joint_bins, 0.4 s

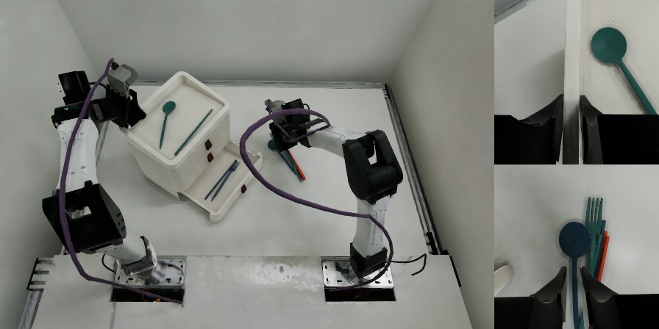R joints 26 115 75 -12 -4 -5, 432 -91 52, 51 32 -80, 53 -85 0, 12. L joints 20 85 79 -39 43 34, 392 335 267, 71 -48 -51, -55 -83 1, 16. Camera -182 37 964, 50 -1 -87, 0 -100 2

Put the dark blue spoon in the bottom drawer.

127 127 127 129 126 127 34 128 128 128 128 128 128 0
